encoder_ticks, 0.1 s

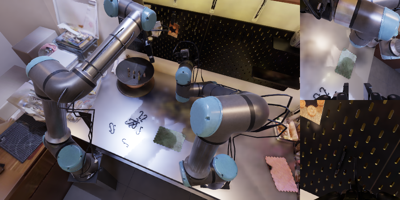R joints 100 -78 120 -199 -113 -191, 629 -227 332, 90 -24 -36, -12 -94 33, 4. L joints 53 -67 51 -59 -124 230, 453 2 448, -50 -32 -81, -84 -4 54, 27. Camera -192 -24 1038, 56 3 -83, 6 -100 0
3183,1155,3414,-214,760,-128,4,2652,1280,2623,1379,640,4661,27

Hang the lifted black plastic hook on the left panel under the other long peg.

3187,1220,3368,-252,723,50,0,2652,1281,2623,1379,640,4661,26
